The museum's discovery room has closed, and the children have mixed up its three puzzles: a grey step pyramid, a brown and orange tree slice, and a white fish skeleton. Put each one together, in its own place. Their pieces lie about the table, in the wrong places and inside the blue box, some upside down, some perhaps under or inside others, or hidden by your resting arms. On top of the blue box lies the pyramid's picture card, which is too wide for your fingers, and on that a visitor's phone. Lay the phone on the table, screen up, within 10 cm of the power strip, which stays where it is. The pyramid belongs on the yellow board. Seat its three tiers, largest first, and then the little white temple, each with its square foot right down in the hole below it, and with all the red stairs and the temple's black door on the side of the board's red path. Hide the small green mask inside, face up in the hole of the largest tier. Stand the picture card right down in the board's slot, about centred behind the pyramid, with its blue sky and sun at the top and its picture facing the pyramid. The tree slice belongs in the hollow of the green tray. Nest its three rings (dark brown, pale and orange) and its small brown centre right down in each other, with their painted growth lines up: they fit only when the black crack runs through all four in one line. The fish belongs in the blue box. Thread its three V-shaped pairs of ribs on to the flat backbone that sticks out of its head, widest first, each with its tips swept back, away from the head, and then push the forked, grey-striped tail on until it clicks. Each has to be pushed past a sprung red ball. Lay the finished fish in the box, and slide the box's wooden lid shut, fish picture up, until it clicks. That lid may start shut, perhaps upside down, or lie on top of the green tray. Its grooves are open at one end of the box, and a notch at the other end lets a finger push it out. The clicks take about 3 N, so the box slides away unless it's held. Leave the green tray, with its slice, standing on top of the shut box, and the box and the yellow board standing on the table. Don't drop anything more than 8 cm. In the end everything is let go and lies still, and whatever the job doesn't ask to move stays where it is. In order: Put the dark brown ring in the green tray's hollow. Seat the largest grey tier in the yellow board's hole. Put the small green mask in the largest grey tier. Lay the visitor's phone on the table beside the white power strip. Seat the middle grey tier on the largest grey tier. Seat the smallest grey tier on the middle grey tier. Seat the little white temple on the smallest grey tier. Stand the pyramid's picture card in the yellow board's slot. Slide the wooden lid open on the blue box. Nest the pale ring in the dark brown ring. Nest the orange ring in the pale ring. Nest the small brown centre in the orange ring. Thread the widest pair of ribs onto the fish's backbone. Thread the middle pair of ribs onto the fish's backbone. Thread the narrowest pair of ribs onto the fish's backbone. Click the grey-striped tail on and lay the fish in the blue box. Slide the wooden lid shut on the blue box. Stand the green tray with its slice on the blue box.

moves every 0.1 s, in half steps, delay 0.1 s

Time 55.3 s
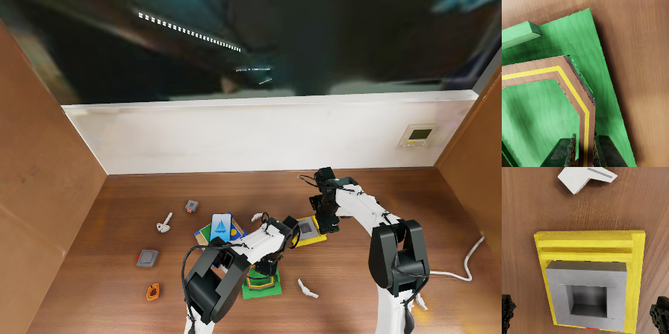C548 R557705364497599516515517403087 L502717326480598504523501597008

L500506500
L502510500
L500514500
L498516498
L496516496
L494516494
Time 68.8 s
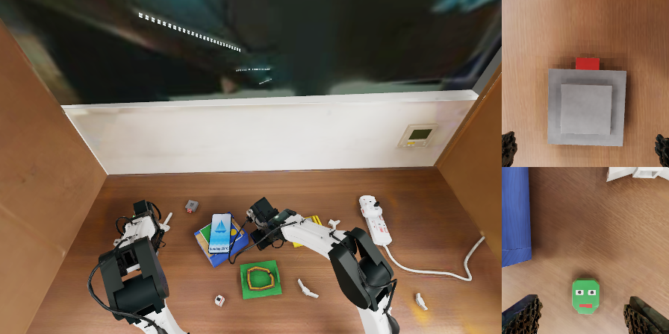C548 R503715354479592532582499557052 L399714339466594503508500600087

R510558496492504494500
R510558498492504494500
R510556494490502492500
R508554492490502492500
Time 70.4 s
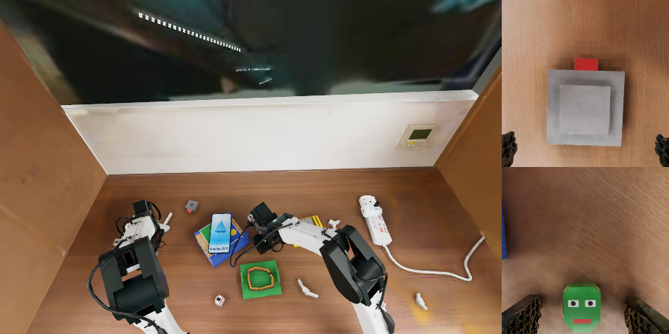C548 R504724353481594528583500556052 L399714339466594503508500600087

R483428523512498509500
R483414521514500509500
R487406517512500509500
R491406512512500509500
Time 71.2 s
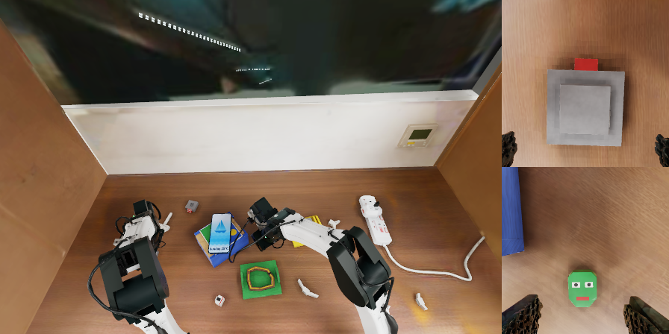C548 R505717353482594528583500556052 L399714339466594503508500600087

R494470506506498504500
R494474506506498504500
R496480504
R496484502504498502500
R498488500
R498488500
R498488500
R498488500
R498488500
R498488500
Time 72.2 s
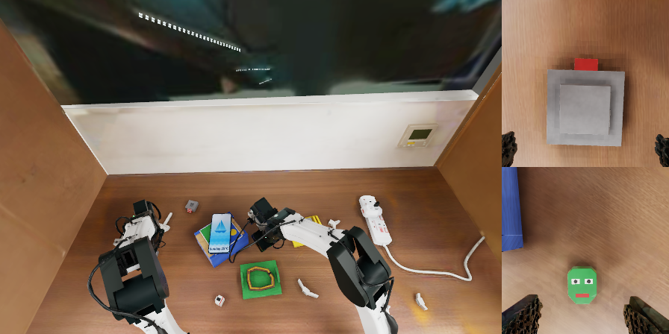C548 R505717352482595527583500556052 L399714339466594503508500600087

R498486500
R498486500
R498486502
R498486502
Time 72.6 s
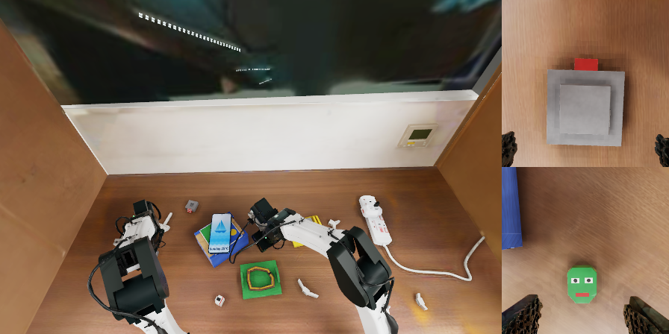C548 R505717352482595527583500556052 L399714339466594503508500600087

R498490502
R500494502
hold
hold
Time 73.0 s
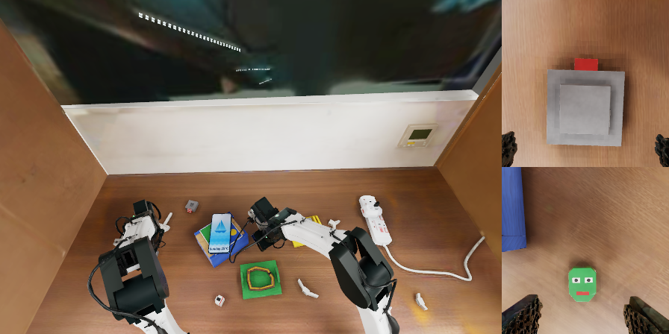C548 R505716353481594528583499556052 L399714339466594503508500600087

hold
R506528492494500496500
R513558481488500493500
R515564481488502491500
R511570485490500492500
R506574492492500492500
R506584490490500492500
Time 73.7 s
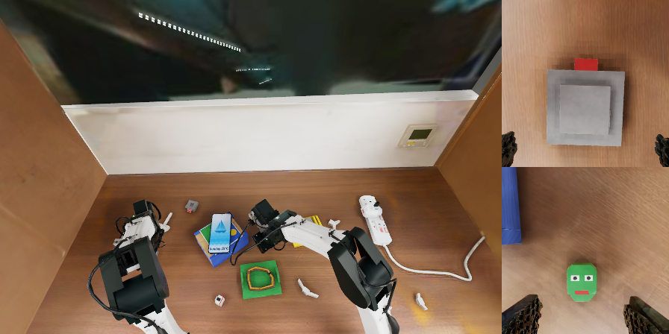C548 R505718352482594528583499556052 L399714339466594503508500600087

R505586488490498492500
R507578488490498492500
R507566488490500492500
R500526500496500496500
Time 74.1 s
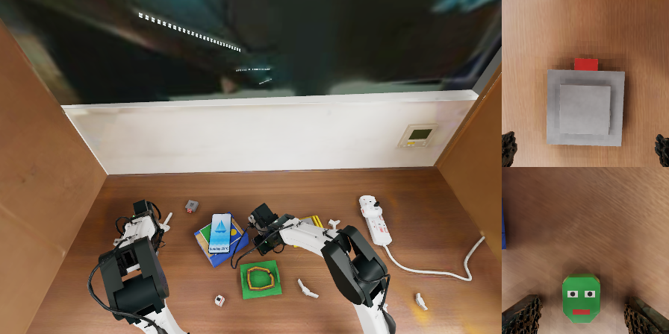C548 R505724352482594528582499557052 L399714339466594503508500600087

R492494510500500500500
R492496510
R492496510
R492498510
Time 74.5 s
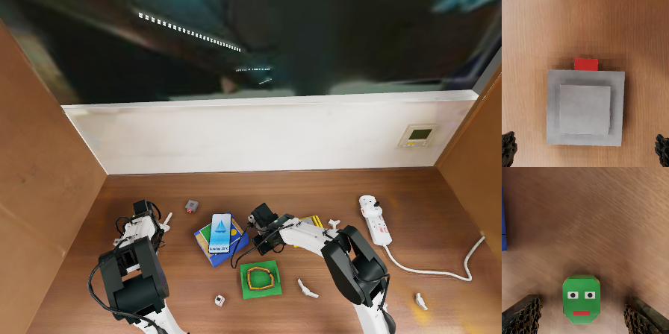C548 R505723352482594528582499557052 L399714339466594503508500600087

R492500508
R492500508
R492500508
R494502508
R498508502
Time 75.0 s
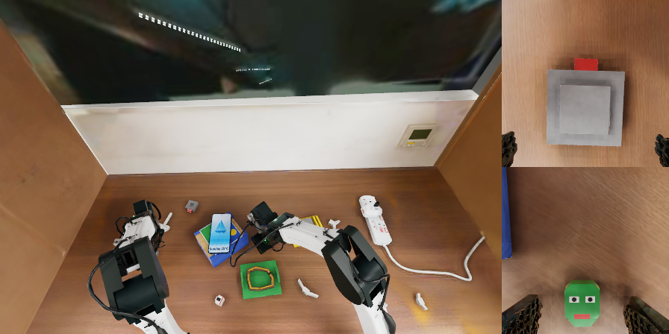C548 R504722354481594529582499557052 L399714339466594503508500600087

R502514498
R502516496
R502514498
R502512498
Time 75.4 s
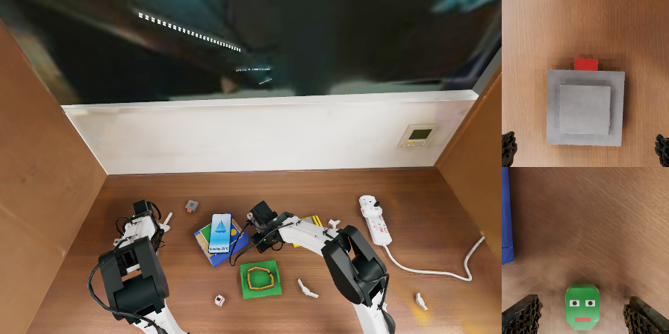C548 R504722354481594529582499557052 L399714339466594503508500600087

R500504500
hold
hold
hold
R500500500500500500460
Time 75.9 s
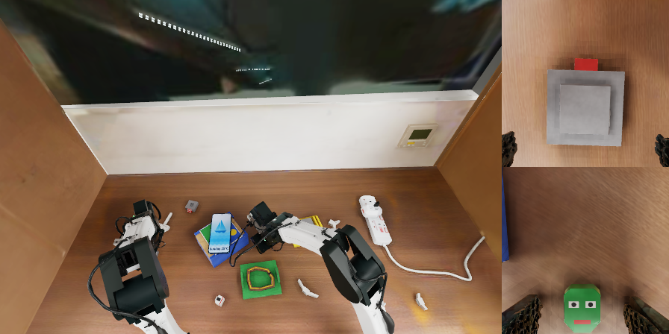C548 R504723354481594528582499557052 L399714339466594503508500600087

R500500500500500500460
R500500500500500502480
R500500500500500500490
R500500500500500500490
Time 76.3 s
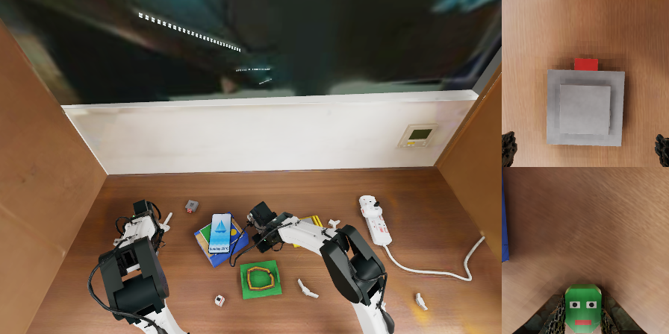C548 R504723354481594528582499557021 L399714339466594503508500600087

R500500500500500500490
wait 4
R492466510506500506490
R485432519512500509490
R491422520512502509490
R499418518510502508490
R531422513506496504490
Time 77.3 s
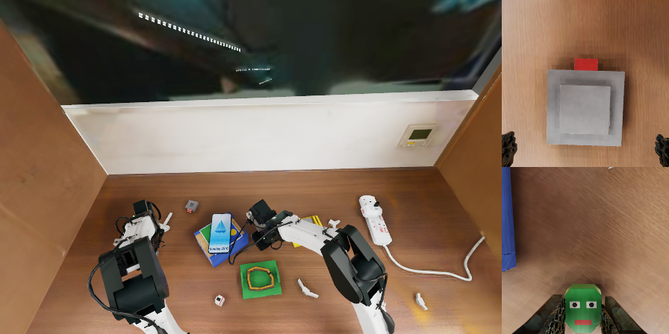C548 R503720355481594529582499557021 L399714339466594503508500600087

R557428511504488502490
R567434511504484502490
R573440513506480502490
R576450505504474502490
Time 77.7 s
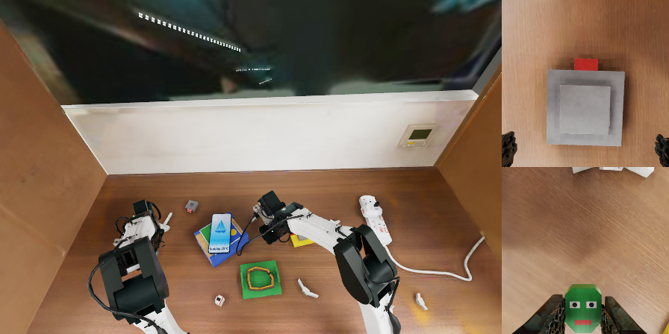C548 R511713358481594529581499559021 L399714339466594503508500600087

R570462499502474500490
R568458507504474502490
R565450513508472504490
R563442517510472504490
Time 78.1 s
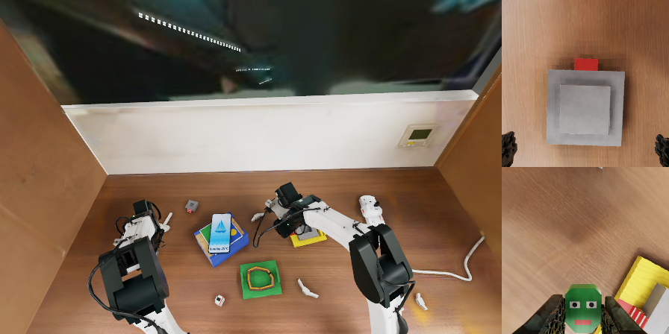C548 R523709361479594527575498567021 L399714339466594503508500600087

R567460517506472504490
R567478515502470502490
R565490515500470502490
R561496515502470502490
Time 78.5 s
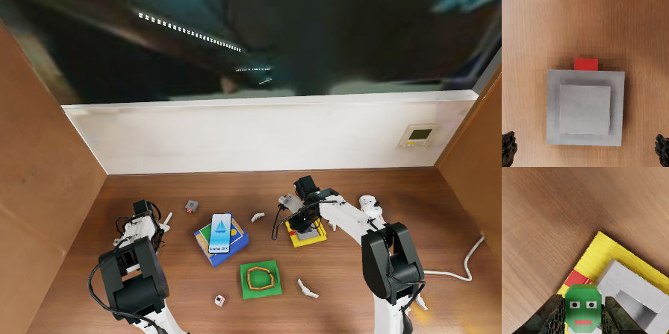C548 R535707363477594523567498574021 L399714339466594503508500600087

R553506514502472502490
R544514510500474502490
R534514506500478504490
R520506503500482504490
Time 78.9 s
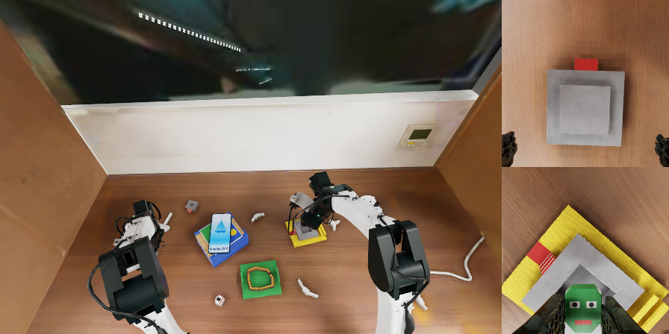C548 R545708366475595521559498581021 L399714339466594503508500600087

R506510498500488504490
R496514494498492504490
R494520492496494504490
R493524488496496504490
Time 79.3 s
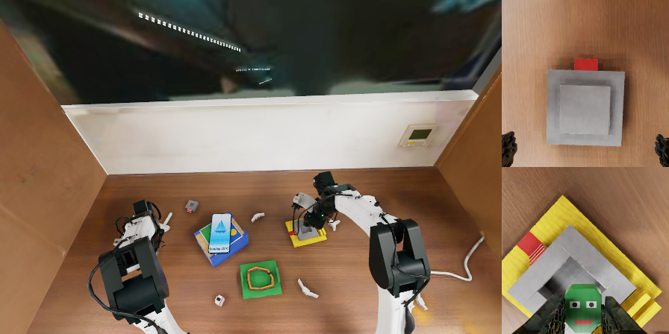C548 R547709367474594520555497584021 L399714339466594503508500600087

R493526486496496504490
R495530482494496502490
R495534476492496502490
R495530476492496502490
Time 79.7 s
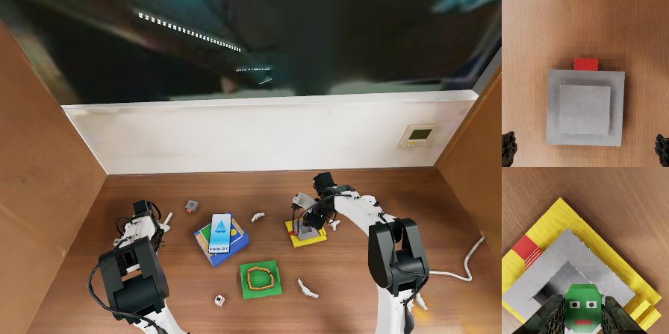C548 R547711368473594521554496584021 L399714339466594503508500600087

R495526476492498502490
R497522480492498502490
R497520480492498502490
R497520480492498502490
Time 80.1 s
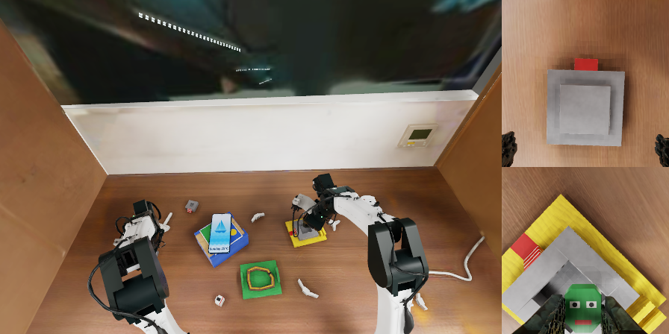C548 R547712367473594521554497584021 L399714339466594503508500600087

R497518480494498502490
R497516484494498502490
R498508492
hold
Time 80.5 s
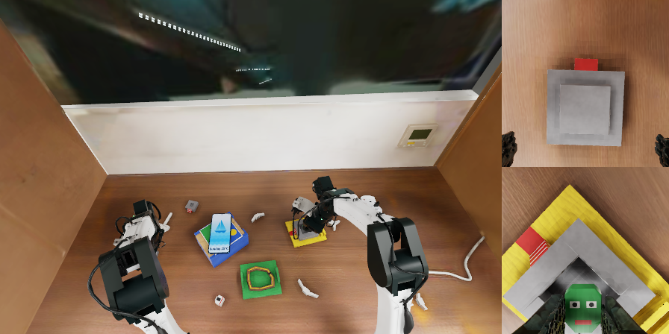C548 R547714365473595518554499584021 L399714339466594503508500600087

hold
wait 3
R500506498
R500510498
R500516498
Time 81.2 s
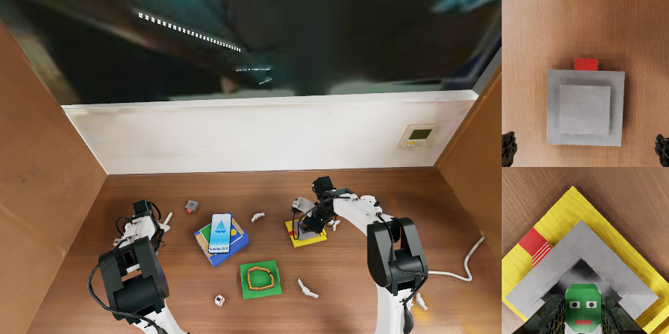C548 R546714365472594518553500585021 L399714339466594503508500600087

R500516500
R500516500
R500516500
R500512500
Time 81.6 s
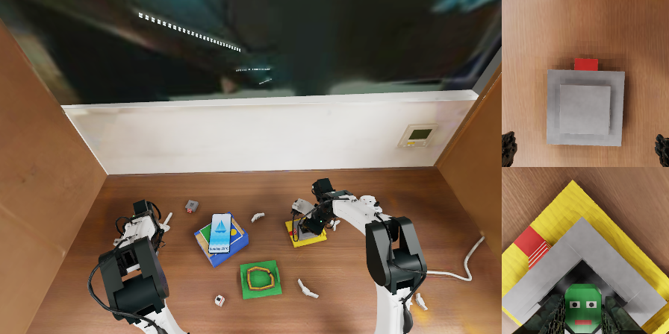C548 R546717365472594518553500585021 L399714339466594503508500600087

R500506500
hold
hold
hold
R500500502502500502514
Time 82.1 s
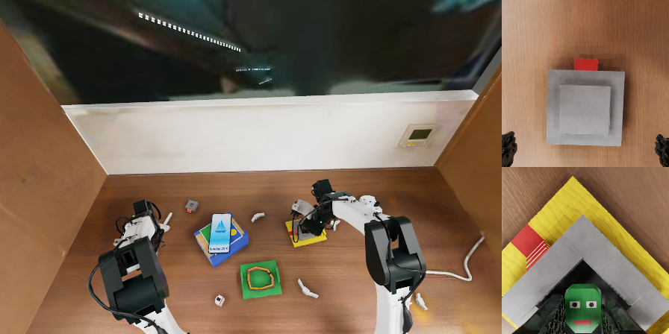C548 R546718364472595517553500585021 L399714339466594503508500600087

R500500502502500502507
hold
hold
hold
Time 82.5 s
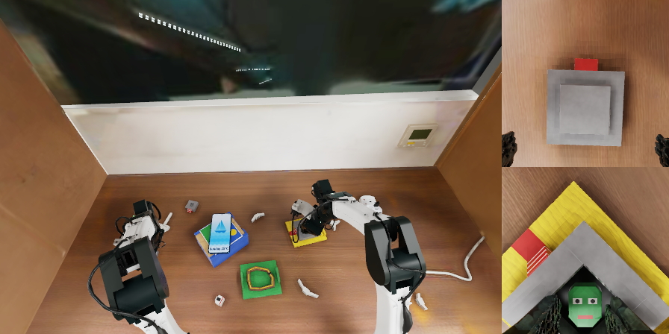C548 R546718365471594518553500585028 L399714339466594503508500600087

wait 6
R500468510506500500500
R499438522514500501500
R487422515514498503500
R474408507516496503500
R482400509516500501500
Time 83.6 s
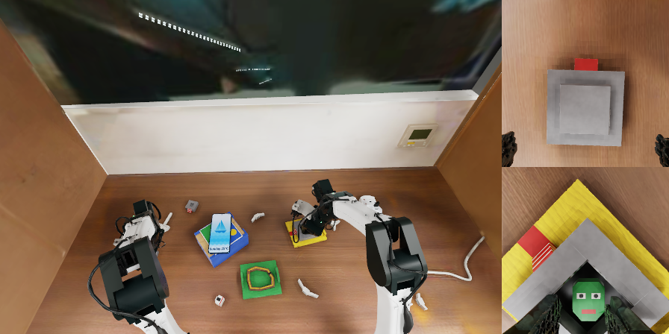C548 R546716363471594517553501585028 L399714339466594503508500600087

R489398515516506499500
R468406511520518503540
R442414509524530507540
R432426499522532509539
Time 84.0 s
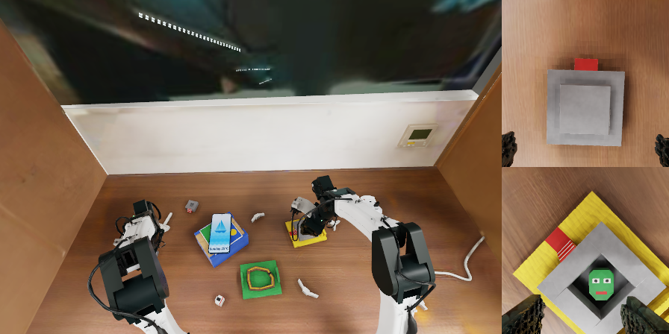C548 R543708362472594520554498584058 L399714339466594503508500600087

R429440489514536509521
R432446495513540511510
R430444499515542511500
R410422504521546517500
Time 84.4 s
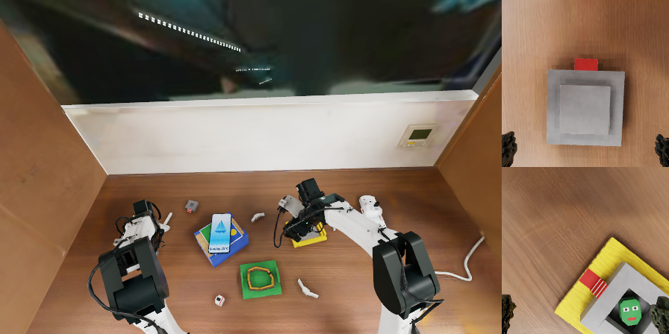C548 R530702359471591530564495576087 L399714339466594503508500600087

R396404513527552521500
R398420511525552519500
R409438514521552517500
R419452520519552515500
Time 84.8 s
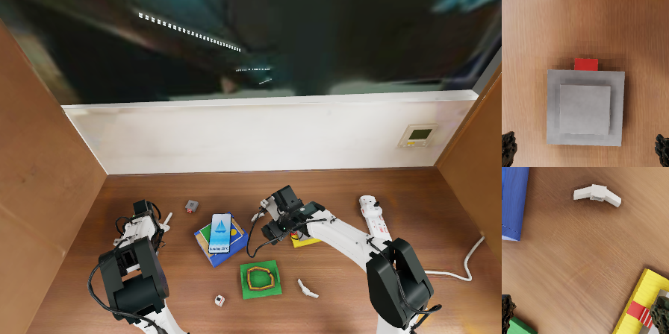C548 R512697356472587541576494564087 L399714339466594503508500600087

R445462527515542511500
R443470521512542509500
R435466515514544509500
R424460509516542509500
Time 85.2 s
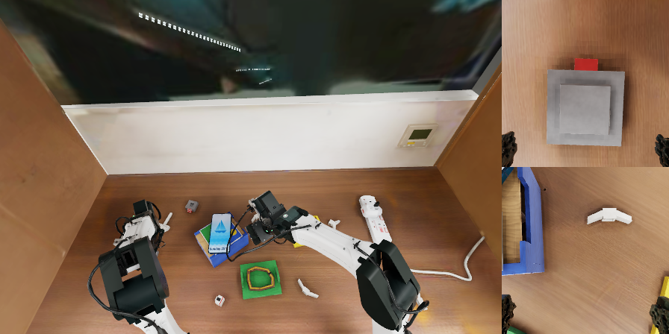C548 R502695355477584549586494550087 L399714339466594503508500600087

R418456508519542513500
R421456514521546513500
R423456516521546513500
R419458514523546515500
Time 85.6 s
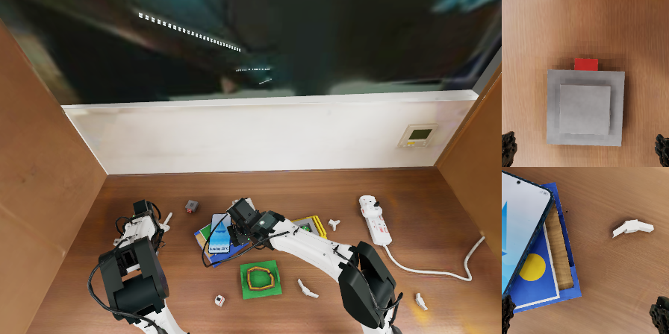C548 R490693353482582555592494538087 L399714339466594503508500600087

R418458512523546517500
R420460512523546517500
R424468511525546517500
R431474513525542517500
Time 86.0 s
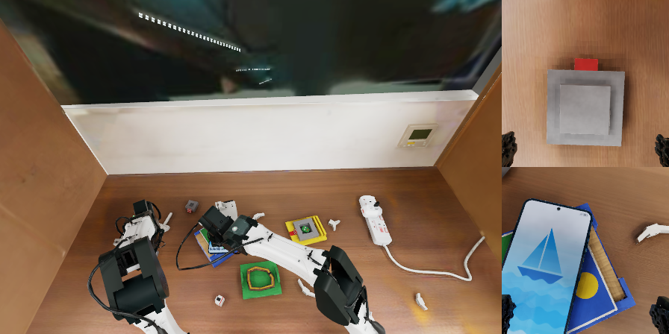C548 R475691351491578562598495520087 L399714339466594503508500600087

R442478511523538515500
R453478512521534515500
R467476514521528515500
R483482517517520513500
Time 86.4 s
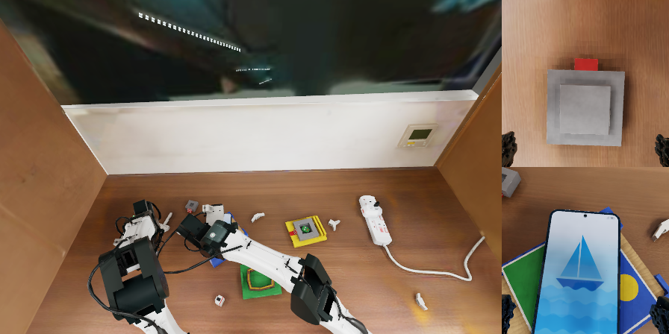C548 R465692350498574567600497506087 L399714339466594503508500600087

R497490518512514507500
R501492518510510506500
R501498520508508504500
R503504518508506502500
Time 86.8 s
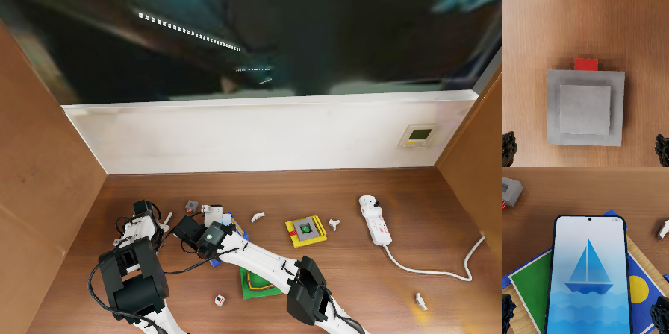C548 R464692351499573569600500502087 L399714339466594503508500600087

R505512516506506500500
R509516516504504498500
R507504516506506500500
R509498516506506500500
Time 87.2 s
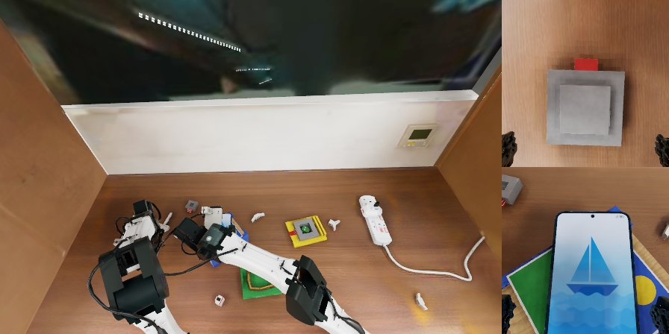C548 R464695351499573569600500502087 L399714339466594503508500600087

R507492516506506502500
R507492516506506502500
R507492516506506502500
R507490516506506502500
